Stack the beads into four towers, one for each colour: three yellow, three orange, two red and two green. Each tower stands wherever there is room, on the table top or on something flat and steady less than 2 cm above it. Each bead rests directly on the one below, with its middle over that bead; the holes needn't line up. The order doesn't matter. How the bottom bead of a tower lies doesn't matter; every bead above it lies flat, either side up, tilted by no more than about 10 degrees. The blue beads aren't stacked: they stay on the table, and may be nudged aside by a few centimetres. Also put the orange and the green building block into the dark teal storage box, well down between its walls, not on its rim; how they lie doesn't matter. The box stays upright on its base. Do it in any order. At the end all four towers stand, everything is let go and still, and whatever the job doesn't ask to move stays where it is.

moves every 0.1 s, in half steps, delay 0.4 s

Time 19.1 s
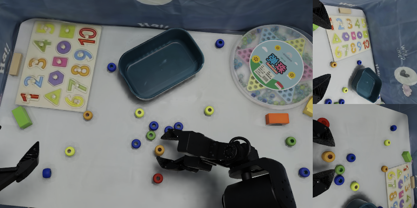C575 R504705274433572517524500597050e580656185 L425666279529559576593502463093e421626148

R544494534500536502500
R544496534500538502500
R546498535500538500500
R546498535500538500500e477504496
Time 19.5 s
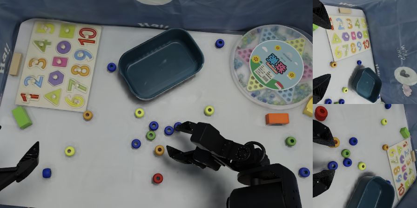C575 R513702281439572533548500588050e576657181 L425666279529559576593502463093e421626148

R546500535500538500500e480504500
R546502535500536500500
R544504536500538502500
R546508533500540502500
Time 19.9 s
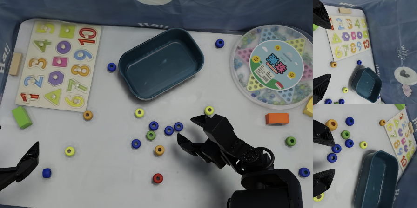C575 R522702289451572549570500571050e570657178 L425666279529559576593502463093e421626148

R543514530498538500500e469504509
R537516524498532500500e483504512
R526508521500520500500
R518512514500520502500
